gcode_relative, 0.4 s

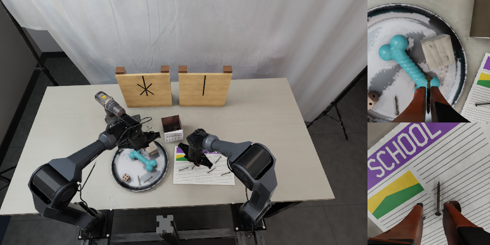R 226 -102 42, 1 2 -100, -63 -78 -2, 21. L 264 109 141, 16 -4 -99, 23 -97 7, 5. Camera -130 -45 942, 53 -2 -85, -4 -100 0

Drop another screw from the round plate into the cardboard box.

T1 G91 G1 X-0.2 Y-0.3 Z0.3 A-0.2 B0.0 C0.0 S21.7
T2 G91 G1 X74.9 Y-73.5 Z20.9 A-6.0 B-7.6 C-27.4 S0.0
